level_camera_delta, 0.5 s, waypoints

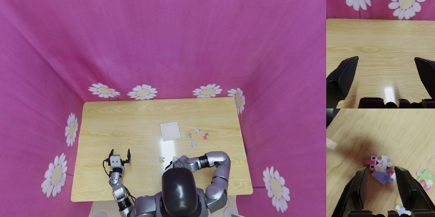R 17 1113 79, -42 87 -26, -57 -3 82, 37. L -242 1051 197, 1 31 95, 100 -2 0, 82. Camera 1151, -1 92 39, 100 1 0

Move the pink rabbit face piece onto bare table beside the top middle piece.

R489507489498507499499 L500500500500500500500
